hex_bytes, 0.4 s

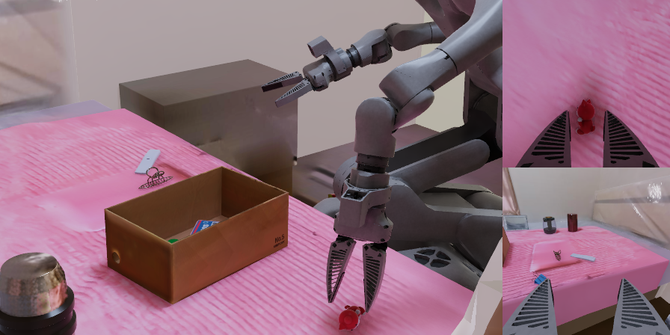R 58 671 2144, -90 37 -24, -27 -3 96, 119. L 181 777 1246, -14 95 -27, -90 -1 43, 61. Camera 833, 0 38 92, 100 0 0

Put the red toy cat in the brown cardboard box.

8008008008008008000217EB8168D57E67F98597EB
